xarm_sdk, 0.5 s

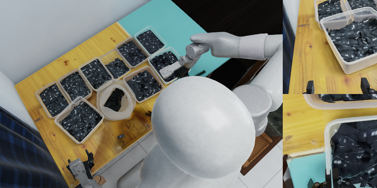R 341 -343 42, 12 14 -98, 99 -14 10, 2. L 299 259 107, 89 -13 -44, -15 -99 0, 71. Camera 16 159 1137, 31 -25 -92, -63 -78 0
right.set_servo_cartesian([341.5, -343.2, 42.3, 174.2, -8.6, 82.8])
right.set_gripper_position(21)
left.set_servo_cartesian([299.0, 258.6, 106.7, -179.4, -64.2, -9.0])
left.set_gripper_position(849)

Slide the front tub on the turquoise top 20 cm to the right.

right.set_servo_cartesian([335.6, -373.1, 50.0, 174.2, -8.6, 82.8])
right.set_gripper_position(0)
left.set_servo_cartesian([298.9, 258.4, 106.7, -179.5, -64.3, -8.9])
